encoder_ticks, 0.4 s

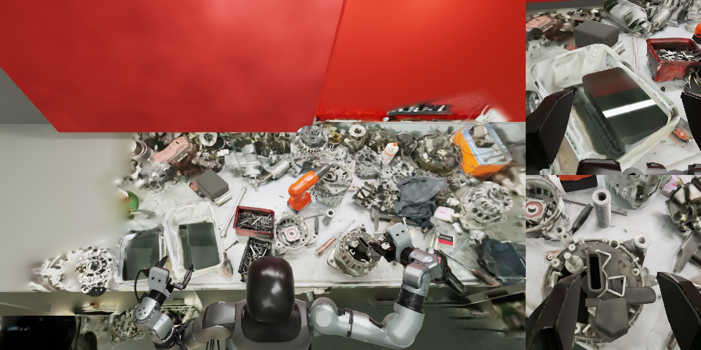R joints -130 -126 94 8 50 43 79, 232 -342 213, 63 36 -68, 49 -87 -1, 53. L joints 8 45 98 -46 -35 87 -82, 154 287 183, 90 -32 -29, -33 -94 4, 82. Camera -81 43 1098, 52 -1 -85, 2 -100 2
565,613,3120,2142,2615,2542,2949,53,2142,2564,3161,1528,1650,3033,1119,82

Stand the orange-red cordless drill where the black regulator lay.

556,616,3107,2190,2614,2542,2957,58,2142,2564,3161,1528,1650,3033,1119,82
